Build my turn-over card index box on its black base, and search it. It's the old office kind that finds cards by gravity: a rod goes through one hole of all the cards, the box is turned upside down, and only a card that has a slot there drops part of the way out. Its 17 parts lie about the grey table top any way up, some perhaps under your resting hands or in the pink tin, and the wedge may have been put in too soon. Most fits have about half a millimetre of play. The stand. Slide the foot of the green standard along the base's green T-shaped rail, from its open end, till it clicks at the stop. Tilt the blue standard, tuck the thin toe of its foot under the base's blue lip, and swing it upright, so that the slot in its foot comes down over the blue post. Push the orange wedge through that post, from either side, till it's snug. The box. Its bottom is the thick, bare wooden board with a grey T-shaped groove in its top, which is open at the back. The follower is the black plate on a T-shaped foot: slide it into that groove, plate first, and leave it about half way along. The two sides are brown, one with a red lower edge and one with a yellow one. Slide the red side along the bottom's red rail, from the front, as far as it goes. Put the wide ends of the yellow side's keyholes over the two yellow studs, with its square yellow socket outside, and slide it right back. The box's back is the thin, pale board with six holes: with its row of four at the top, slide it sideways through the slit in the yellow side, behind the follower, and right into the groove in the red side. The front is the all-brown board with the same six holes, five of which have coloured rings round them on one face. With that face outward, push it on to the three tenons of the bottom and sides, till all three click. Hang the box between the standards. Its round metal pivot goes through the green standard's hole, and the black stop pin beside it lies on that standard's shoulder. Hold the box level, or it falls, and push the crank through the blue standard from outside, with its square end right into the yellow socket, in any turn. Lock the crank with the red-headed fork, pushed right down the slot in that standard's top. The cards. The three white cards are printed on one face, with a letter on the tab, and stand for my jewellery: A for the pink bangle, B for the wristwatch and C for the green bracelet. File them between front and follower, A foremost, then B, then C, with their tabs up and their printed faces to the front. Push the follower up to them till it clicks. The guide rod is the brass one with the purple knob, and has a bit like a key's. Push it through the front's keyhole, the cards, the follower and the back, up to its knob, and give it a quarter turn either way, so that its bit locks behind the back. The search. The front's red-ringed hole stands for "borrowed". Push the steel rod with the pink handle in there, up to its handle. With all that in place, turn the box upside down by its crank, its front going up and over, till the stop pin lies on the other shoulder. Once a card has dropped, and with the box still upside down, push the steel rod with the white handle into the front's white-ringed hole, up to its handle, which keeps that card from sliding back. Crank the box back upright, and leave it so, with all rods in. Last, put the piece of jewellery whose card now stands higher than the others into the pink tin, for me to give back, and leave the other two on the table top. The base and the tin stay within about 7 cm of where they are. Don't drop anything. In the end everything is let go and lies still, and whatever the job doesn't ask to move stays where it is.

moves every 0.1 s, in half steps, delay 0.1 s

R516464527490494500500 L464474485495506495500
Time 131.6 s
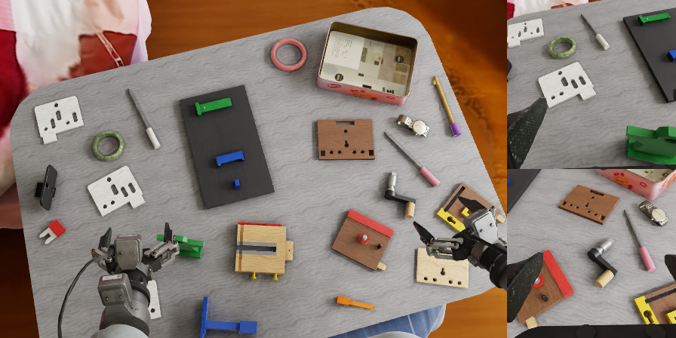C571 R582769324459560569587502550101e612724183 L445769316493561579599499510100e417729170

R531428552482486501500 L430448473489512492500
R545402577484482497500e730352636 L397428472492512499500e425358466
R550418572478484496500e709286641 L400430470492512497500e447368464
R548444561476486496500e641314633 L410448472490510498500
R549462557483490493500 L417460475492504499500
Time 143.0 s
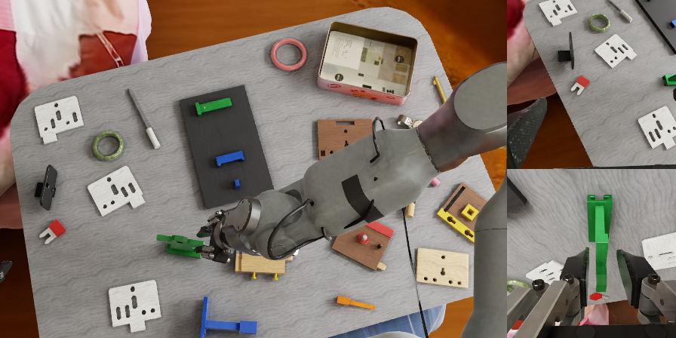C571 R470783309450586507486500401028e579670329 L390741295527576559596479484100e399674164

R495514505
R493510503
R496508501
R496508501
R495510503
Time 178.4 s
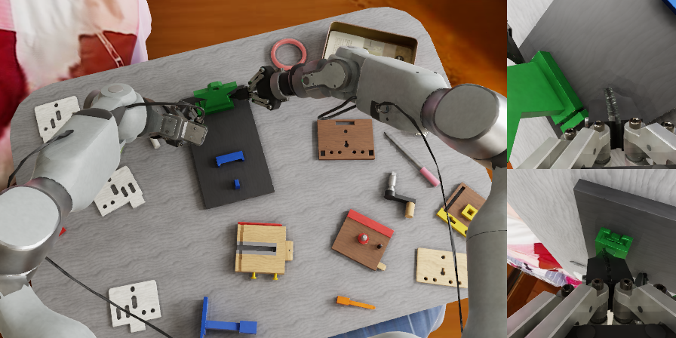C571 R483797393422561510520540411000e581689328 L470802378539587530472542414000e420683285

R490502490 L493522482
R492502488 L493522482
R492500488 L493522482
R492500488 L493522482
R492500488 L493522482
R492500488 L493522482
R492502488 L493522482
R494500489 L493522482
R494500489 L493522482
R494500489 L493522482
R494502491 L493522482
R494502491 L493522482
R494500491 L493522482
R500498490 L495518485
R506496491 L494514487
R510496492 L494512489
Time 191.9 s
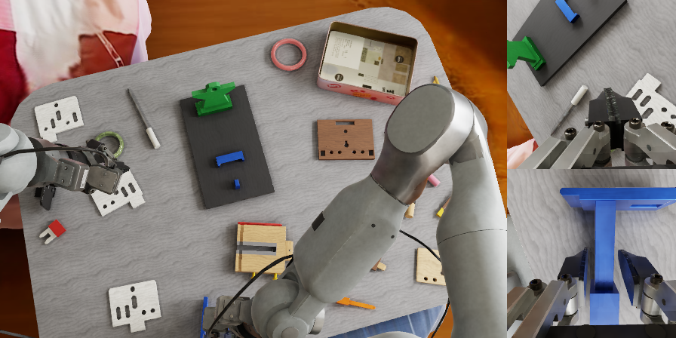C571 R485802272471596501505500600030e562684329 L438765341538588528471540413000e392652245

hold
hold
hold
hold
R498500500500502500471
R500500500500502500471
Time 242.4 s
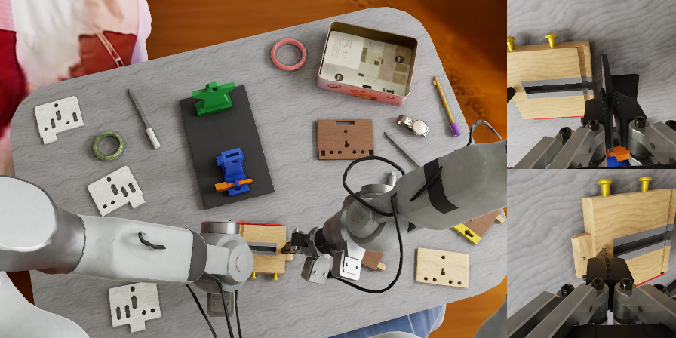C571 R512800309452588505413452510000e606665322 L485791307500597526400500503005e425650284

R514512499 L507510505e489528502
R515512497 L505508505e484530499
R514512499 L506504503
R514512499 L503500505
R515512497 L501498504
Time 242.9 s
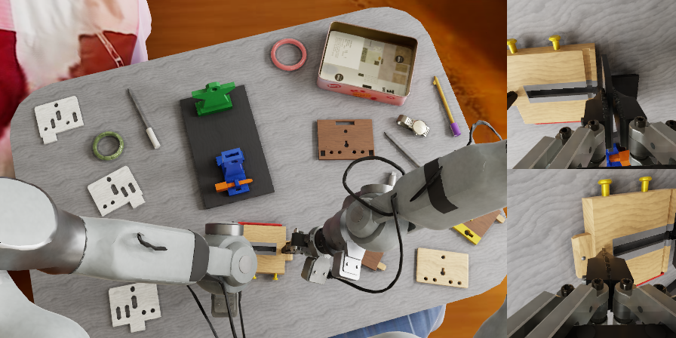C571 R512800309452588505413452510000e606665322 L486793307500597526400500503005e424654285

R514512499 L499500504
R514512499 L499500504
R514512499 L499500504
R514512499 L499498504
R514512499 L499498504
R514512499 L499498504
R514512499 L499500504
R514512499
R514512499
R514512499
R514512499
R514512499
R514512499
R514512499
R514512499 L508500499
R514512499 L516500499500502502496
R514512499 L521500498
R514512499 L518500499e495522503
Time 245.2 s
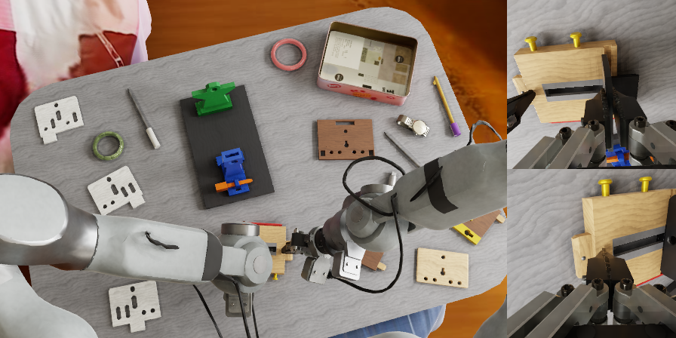C571 R512800309452588505413452510000e606665322 L492793307500596526400498504005e425659287

R515512497 L506500501e485520495
R514512499 L504500501
R514512499
R515512497
R515512497
R514512499
R514512499
R515512497
R514512499
R514512499
R515512497
R515512497
R514512499
R514512499 L500500500500500500514
R515512497 L500500500500500500512
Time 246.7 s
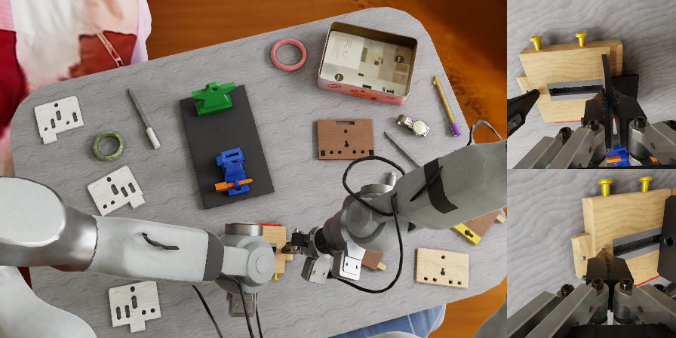C571 R512800309452588505413452510000e606665322 L493793307500596526400499504006e424661287

R514512499 L500500500498500500509
R514512499
R515512497
R515512497
R514512499
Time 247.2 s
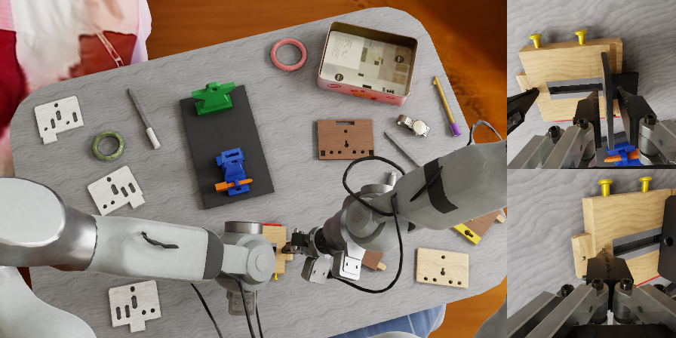C571 R512800309452588505413452510000e606665322 L493793308500597526400499504016e424661287

R514512499
R515512497
R515512497 L499478492
R514512499 L499456486
R514512499 L500444486
R515512497 L500442486
R515512497 L501464492
R514512499 L502488500
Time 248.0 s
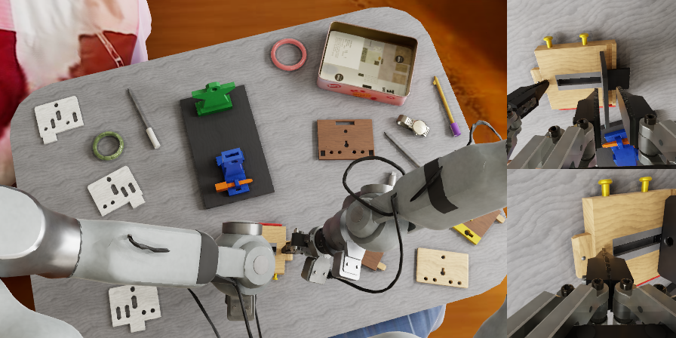C571 R512800309452588505413452510000e606665322 L493782304500597525400499504016e421655283

R514512499
R515512497
R515512497
R514512499
R514512499
R515512497
R515512497
R514512499
R514512499
R515512497
R515512497
R514512499 L497478504494504487485
R514512499 L494454509488506474485
R515512497 L480456533489504470492
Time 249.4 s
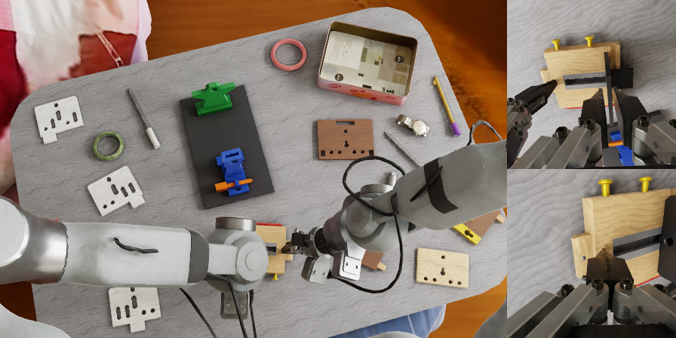C571 R512800309452588505413452510000e606665322 L494781303504597523400503507009e418653280

R515512497 L476472543489504468500
R514512499 L470500543489502470500
R514512499 L473522540487502469500
R515512497 L477544526485502469500
R514512499 L477554524485502471500e488544500
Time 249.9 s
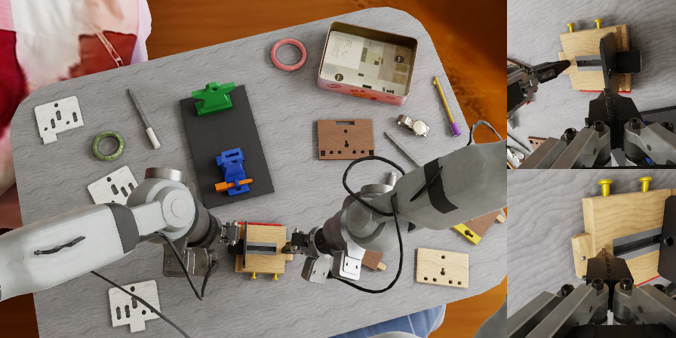C571 R512800309452588505413452510000e606665322 L490776310534594510406533512000e401656263

R514512499 L483560515485504471500e501542516
R515512497 L483562515485504471500
R514512499 L490566508484502473500
R514512499 L500564510488502476500e527548541
R515512497 L519552505494502487500e540518552
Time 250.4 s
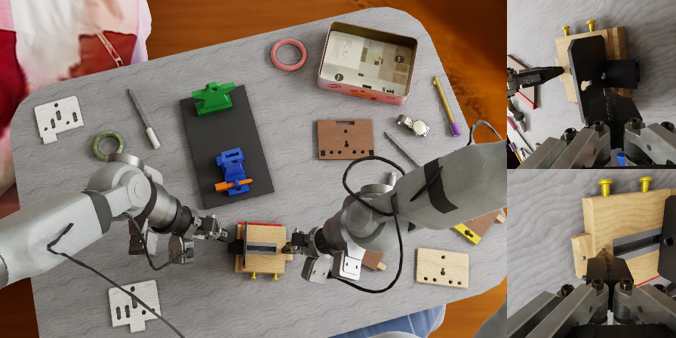C571 R512800309452588505413452510000e606665322 L488791313561579494422561510000e401670266

R515512497 L520550502
R514512499 L519524497
R514512499 L521508498e526488525
R515512497 L528500503e531478532
R515512497 L522498500
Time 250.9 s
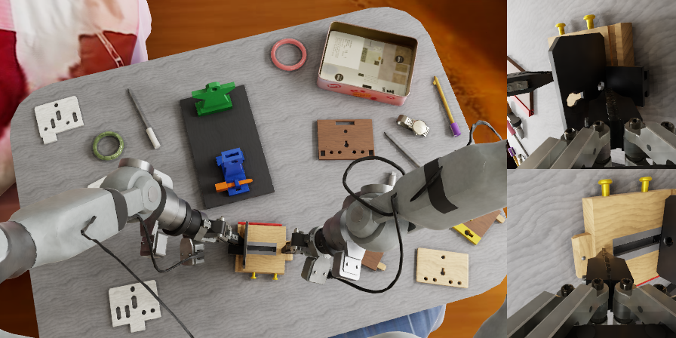C571 R512800309452588505413452510000e606665322 L493799313563577493423564509000e407672275

R514512499 L518500499
R514512499 L520500502
R515512497 L522498500e527482521
R515512497 L521498498e528480523
R514512499 L508498499
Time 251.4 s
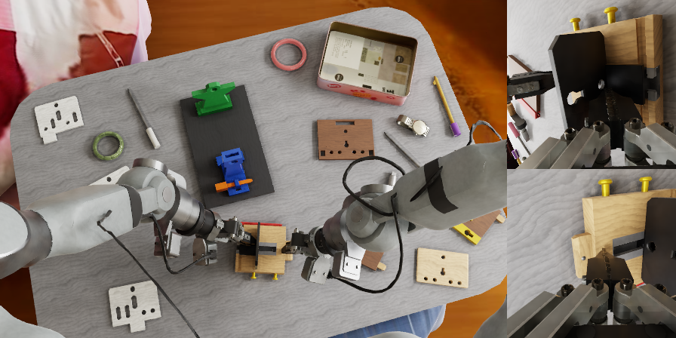C571 R512800309452588505413452510000e606665322 L499799313563577493423564509000e413670280

R514512499 L508498501
R515512497 L514498502
R515512497 L516498501e520488514
R514512499 L514498500e522486516
R514512499 L506498499
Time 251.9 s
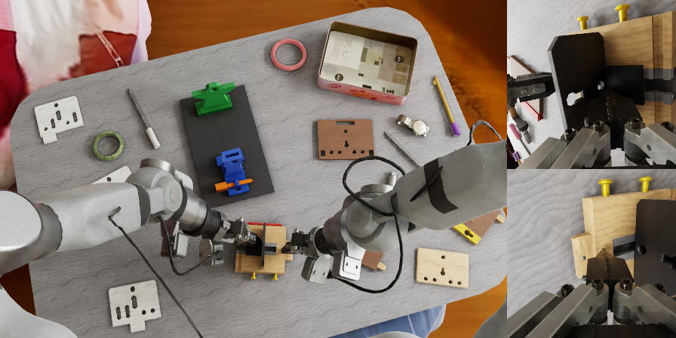C571 R512800309452588505413452510000e606665322 L502799313563577492423564509000e416667282

R515512497
R514512499 L502498502
R514512499 L501498504
R515512497 L501498504
R515512497 L501498504
R514512499 L499498504
R514512499 L499496504
R515512497 L500498502
R515512497
R514512499
R514512499
R515512497
R506502501 L483488503
R497492504 L467476504
R497492504 L473484503
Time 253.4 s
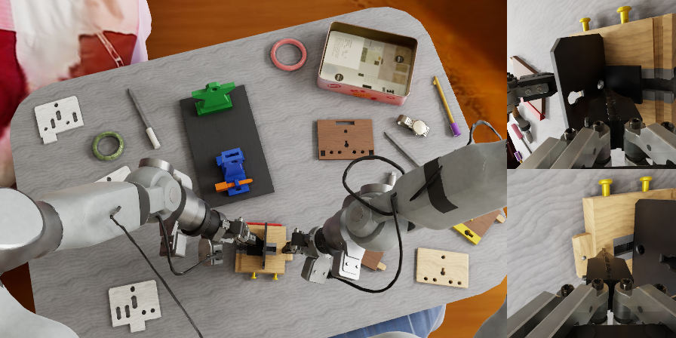C571 R512800309454588505412453511000e606665322 L501797313563577492424564509000e417666283

R496494501 L492494501e504488501
Le507494505
hold
hold
hold
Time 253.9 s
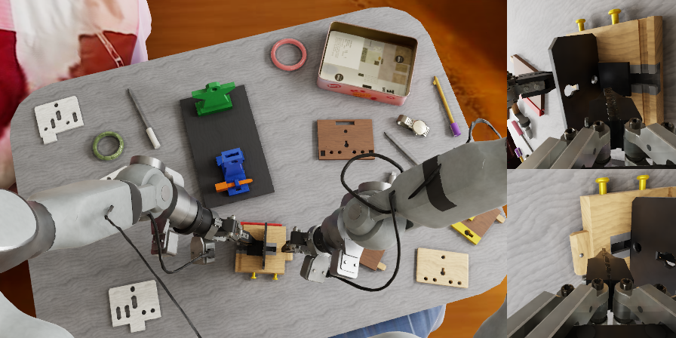C571 R512800310454589505412454511000e605664322 L498796313563577493423564510000e416663282

R510474500500500500527 L476476500
R520446500500500500527 L450454497
R538452505499506492522 L438446497
R552468507497512485506 L443450490e491440472
R554476507495512483500 L449452487e502438478
R555482510495514483500 L443456488
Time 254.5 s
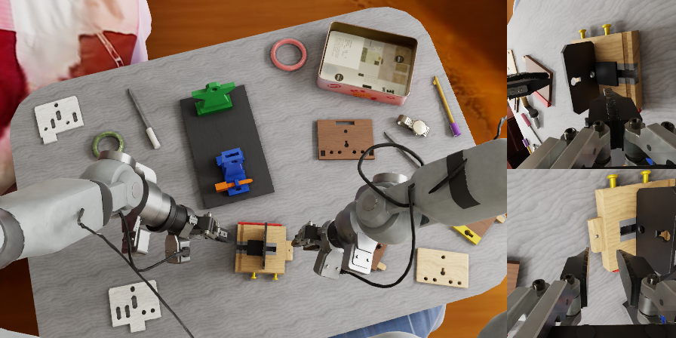C571 R521791310461592505409461516027e612656316 L487785312564577493424564509000e412653274

R557486512495514481500 L444454486
R557488512495514481500 L445456488e501450472
R554488514495514481500e519488483 L445458488e510446479
R559490512495516481500e521490483 L437462487
R554488516495516483500 L437462487
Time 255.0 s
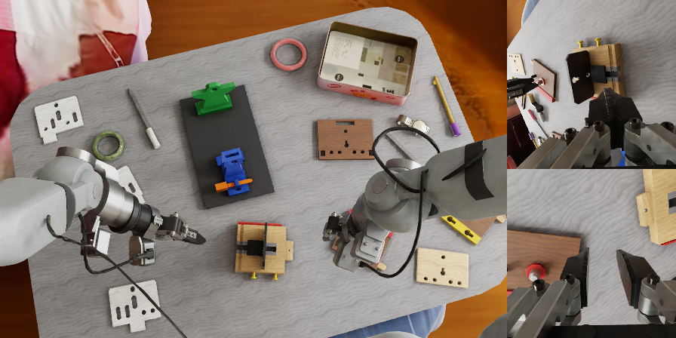C571 R535788312478597504407478528027e616650312 L475774309564577492424564510000e411641268

R556492516495514481500 L437466487e510460479
R552494517497514483500 L441472488e521460494
R544496514497512485500 L441480490
R537498511498510489500 L454484494
R525506510499506492500 L464490496e519482505
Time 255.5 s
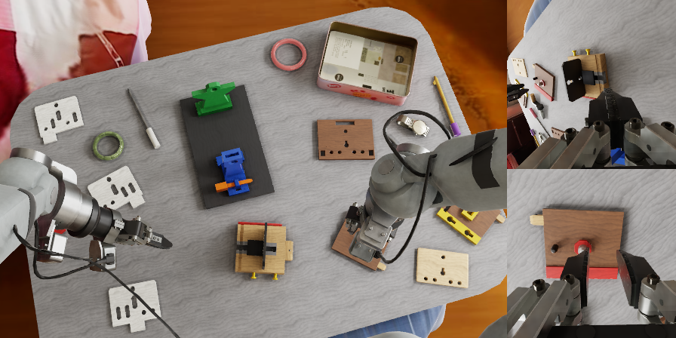C571 R549786314495600501409495541027e618647310 L459766305563577492424564510000e412633262

R517512505499504494500 L470494497e529482517
R513514504 L470498495
R512512502498504498500 L474498495
R508510503 L482498499e518492513
R508508503498502498500 L484498499e525492519
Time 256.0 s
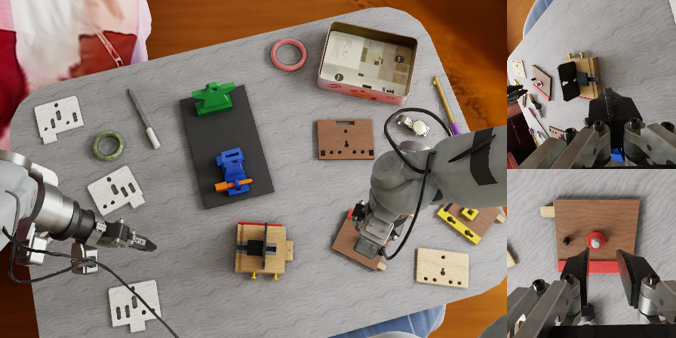C571 R553788315498600500410498544027e617647311 L454765303563577492424564509000e414630263

R508508501 L482500497
R508508501501502496500 L484500499
R508508501 L486498500
R504506501 L490498500e518496515
R502504502 L494500501e520496516
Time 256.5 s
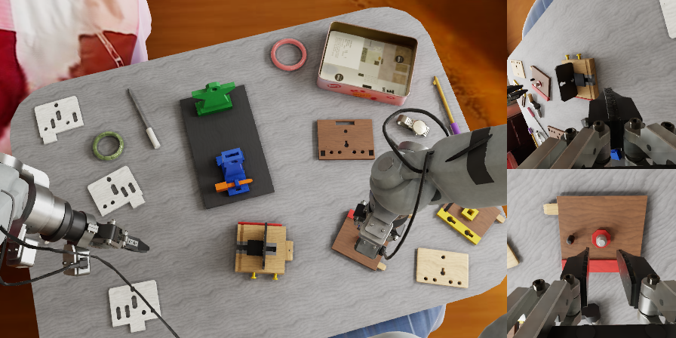C571 R555790316500600500411500545027e616648311 L450764303563577493424564509000e417629265

L496502499
hold
hold
hold
R500518502
R500534502
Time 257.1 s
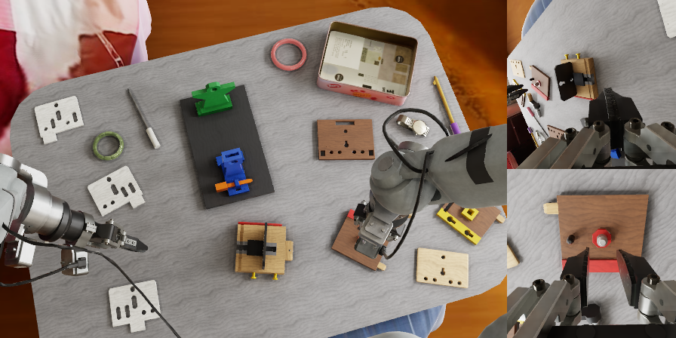C571 R555791316500600500411500546027e616648312 L450764303563577493423564510000e420628266

R500532498
R500524500
R500520502
R500520502
R500516500
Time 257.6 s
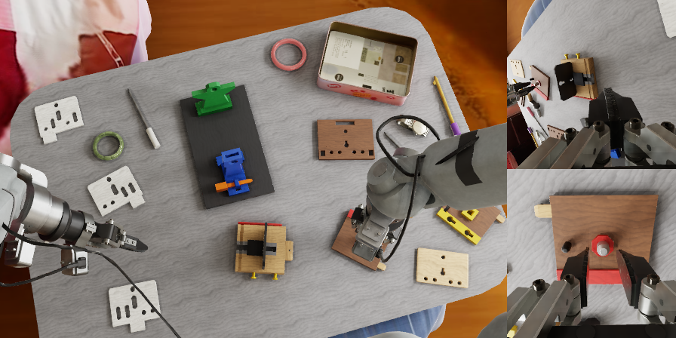C571 R555798316501600500411501546027e613652315 L450764303563577493423564510000e420628266

R500512500
R500508502
R500508502
R498510502
R500512500
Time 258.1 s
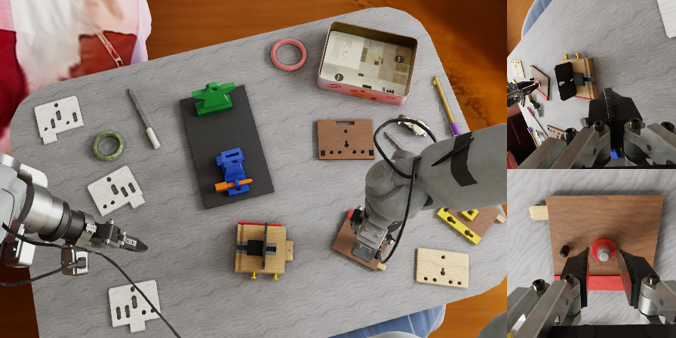C571 R555800316501600500411501546027e612654316 L450764303563577493423564510000e420628267

R500508500
hold
hold
hold
R500500502498500500474
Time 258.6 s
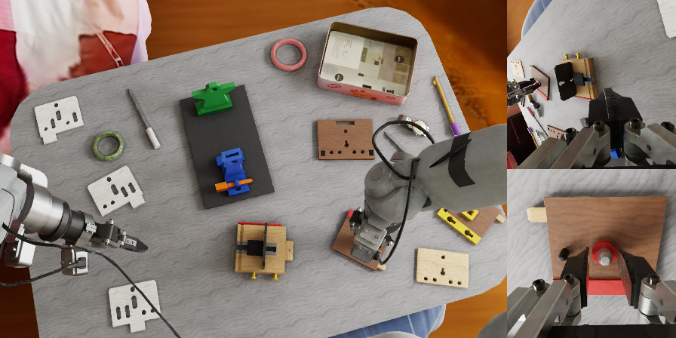C571 R555802316501600500411501546027e611655317 L450764303563577493423564510000e420628267

R500500502498500500474
R500500502500502500480
R500500500500502500480
R500500500500500500480
hold
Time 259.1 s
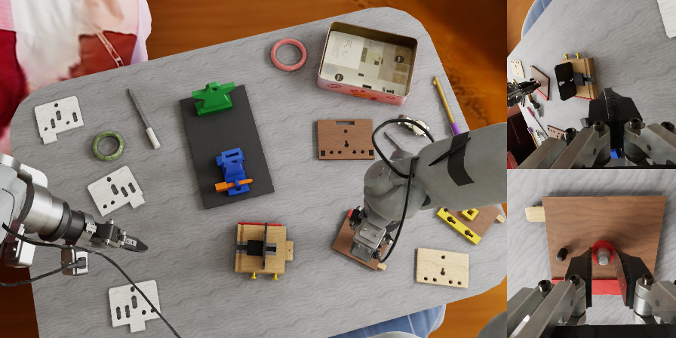C571 R555802316501600499411501546022e611655317 L450764303563577493423564510000e420628267

hold
hold
hold
R500500498500500500514
R500500498500500500507
R500500500500500500505
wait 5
R500478500
R500454500
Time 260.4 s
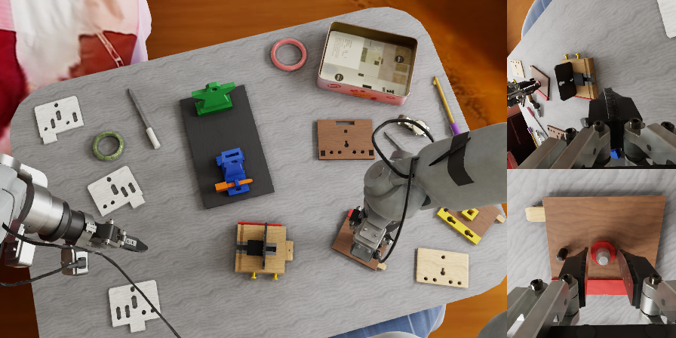C571 R555801316501600499411501546029e612655316 L450764303563577493423564510000e420628267

R498444500
R498444500
R500466498
R498488500
hold
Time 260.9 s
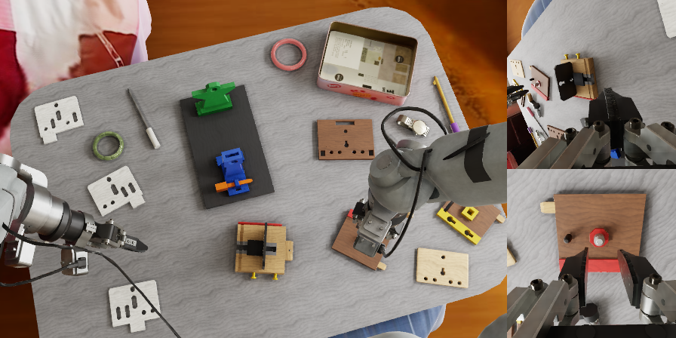C571 R554790317501600500411501546029e615649312 L450764303563577493423564510000e420628267

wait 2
R503518496
R502532498
R504532499
R502526500
R502522502
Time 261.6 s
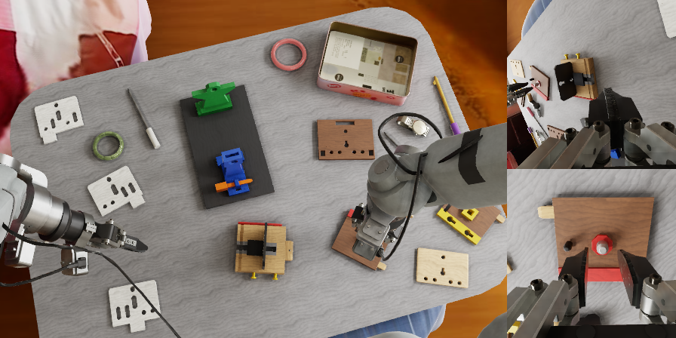C571 R555795316500600499411501546029e614651314 L450764303563577493423564510000e420628267

R502520502
R499516504
R500514502
R499508504
R500508502
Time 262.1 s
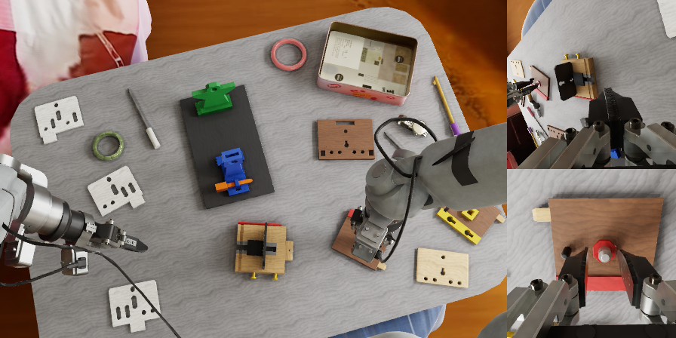C571 R555800315501600499411501546029e612654316 L450764303563577493423564510000e420628267

R499510504
R500512502
R499508504
R499504504
R499500504
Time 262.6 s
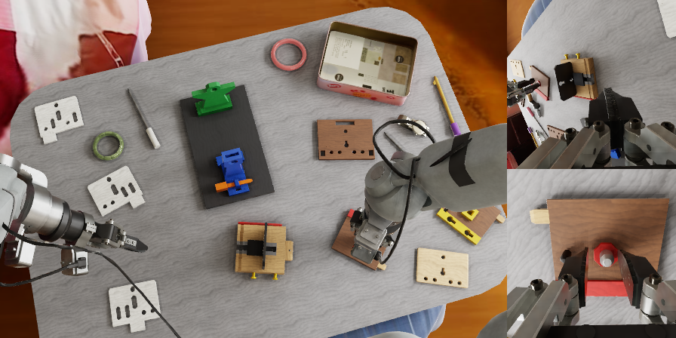C571 R555802315501600499411501546029e612655317 L450764303563577493423564510000e420628267

hold
hold
R498500502500500502472
R498500502500500502472
R500500502500502500480
R499500504500502500483
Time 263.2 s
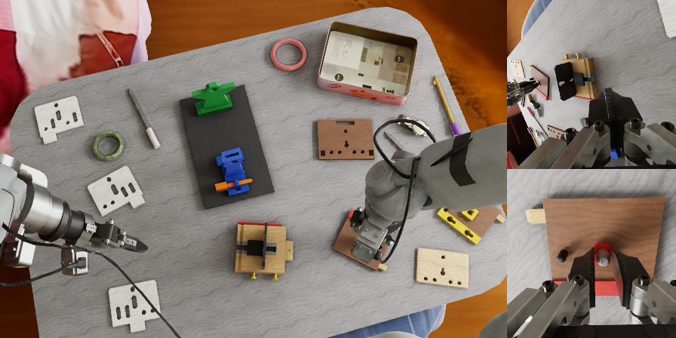C571 R555802315500600499411501546018e612655317 L450764303563577493423564510000e420628267

R500500502500500500490
R500500502500500500490
R500500502500500500490
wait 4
R500480500 L500500500500500500524
R500460500 L500500500500500500524
R486444510497500506490 L500500500500500500519
R473438516494502511490 L500500500500500500505e516498513
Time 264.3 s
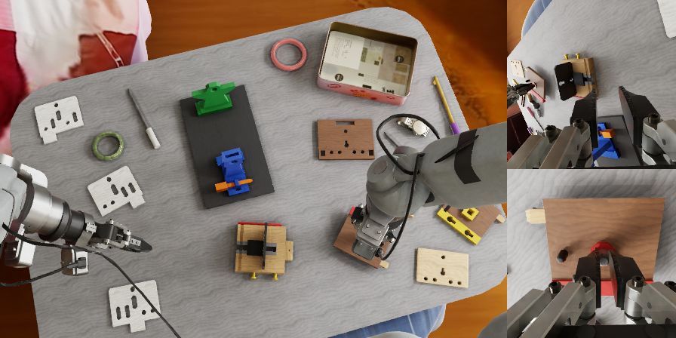C571 R554796316500600498411501546012e614653315 L450764303563577493423564510021e420628267

R473448524496502511490 Le520498516
R464458530493502515490 L498502498
R453462534489504518490
R452462544491506519490
R454464545491506519490 L521492518498490498500
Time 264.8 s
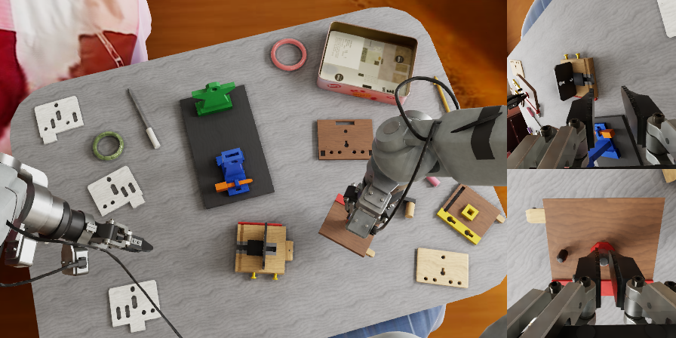C571 R545784321487598489412494547012e618649310 L450764303563577492423563510024e423627269

R454466541489504518490 L545482534498480498500
R454466541489504518490 L556476538498480500500e532476506
R470478529494504511490e503514505 L541480523498488500500e528482505
R470480531494502511490e499516506 L539484523498488500500
R456476529489502516490 L547482533498482498500
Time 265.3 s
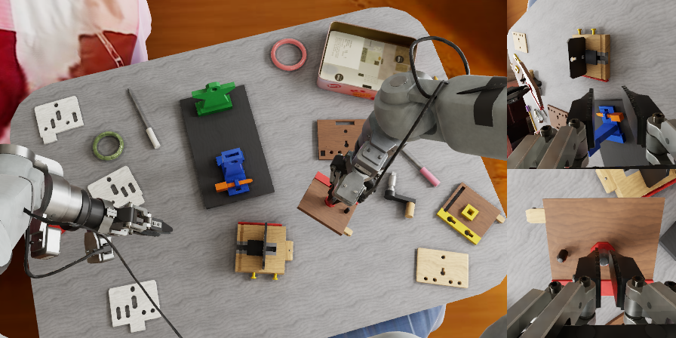C571 R534776329472594480415486551012e618651311 L459760311565576501424565497024e427624269

R452472542491504519490 L558476539500482498500
R468480529494504513490 L539484523500488500500
R468484529492504511490 L541486521498488498500
R456480529489502516490 L549484533496482497500e505490493
R450476542489504518490 L558480539498480498500e504488491
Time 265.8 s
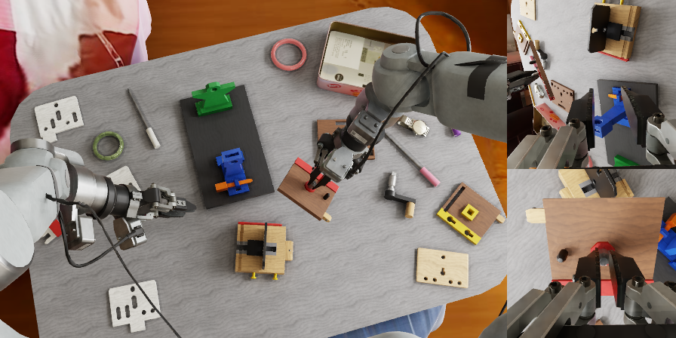C571 R525771334460588473418480554012e616654314 L469757319565575510426566485024e433621270

R470486531492504511490 L542482526500488498500
R468490531494504511490 L543488522498490500500
R454486532489502516490 L551490535498482500500e501496496
R448486542489502518490 L560488537498480498500e489498492
R466492533494504511490e490540512 L544486524501488496500
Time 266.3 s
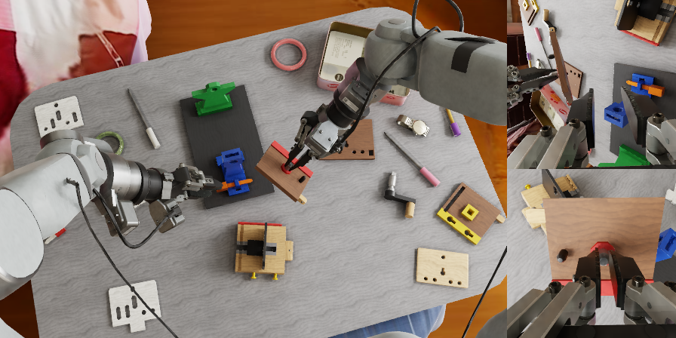C571 R513766342448578465423474557012e610659319 L481754328563576519430565472024e435619270

R470498529494504509490e494546511 L541492519500492498500
R463494526491504515490 L538498525498488500500e484510499
R465496528492504513490 L539500521498490500500e468516494
R473500524494502509490 L535496518501490496500
R485500516e497532504 L521498506
